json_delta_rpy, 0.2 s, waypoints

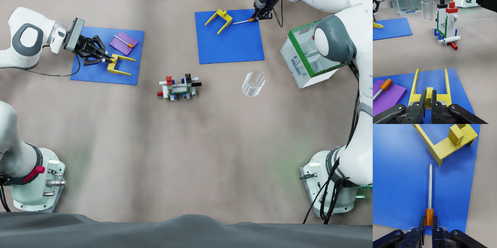R 644 -293 23, -7 26 -96, 96 26 0, 13. L 423 301 54, -21 -84 -51, -97 24 0, 10. Camera -172 1 1146, 29 0 -96, 1 -100 1

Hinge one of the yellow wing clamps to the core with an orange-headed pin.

{"right": {"position": {"x": -5.2, "y": 12.2, "z": 37.2}, "rotation": {"roll": 0.5, "pitch": -0.2, "yaw": 2.4}, "grip": 0.00}, "left": {"position": {"x": -1.6, "y": -0.5, "z": 38.2}, "rotation": {"roll": 0.7, "pitch": 3.0, "yaw": -0.1}, "grip": 0.00}}
